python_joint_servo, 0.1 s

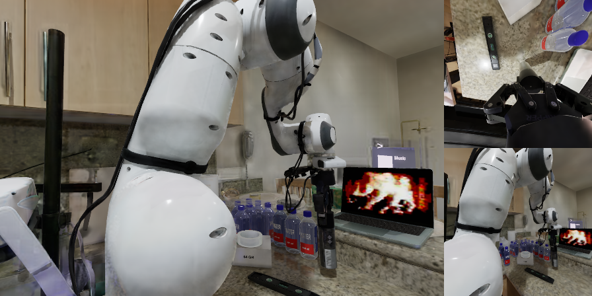R joints -11 17 22 -110 -10 126 97, 605 97 188, 0 -2 -100, 98 18 0, 51. Camera -100 -254 406, 62 78 4, 78 -62 -3
arm.servo_j([-0.199, 0.293, 0.392, -1.923, -0.172, 2.193, 1.685])
arm.gripper.move(0.051)

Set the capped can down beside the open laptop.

arm.servo_j([-0.217, 0.343, 0.379, -1.914, -0.172, 2.234, 1.619])
arm.gripper.move(0.012)
